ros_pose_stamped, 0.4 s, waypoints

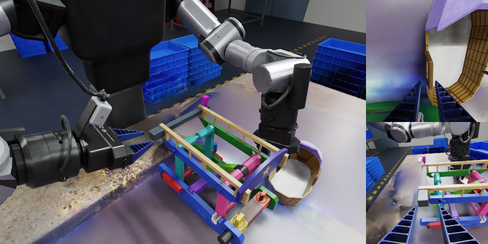R 369 -141 214, -3 97 -24, 100 2 -4, 40. L 553 163 53, 18 3 -98, 97 18 18, 28. Camera 720 -321 550, -61 51 -60, 64 77 0
right_pose: {position: {x: 0.3690, y: -0.1406, z: 0.2139}, orientation: {x: -0.561, y: -0.554, z: -0.417, w: 0.452}}
right_gripper: {position: 0.0405}
left_pose: {position: {x: 0.5527, y: 0.1632, z: 0.0530}, orientation: {x: 0.637, y: 0.766, z: 0.069, w: 0.061}}
left_gripper: {position: 0.0279}

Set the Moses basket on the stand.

right_pose: {position: {x: 0.3689, y: -0.1406, z: 0.2138}, orientation: {x: -0.561, y: -0.554, z: -0.417, w: 0.452}}
right_gripper: {position: 0.0407}
left_pose: {position: {x: 0.5520, y: 0.1616, z: 0.0516}, orientation: {x: 0.639, y: 0.764, z: 0.068, w: 0.061}}
left_gripper: {position: 0.0000}
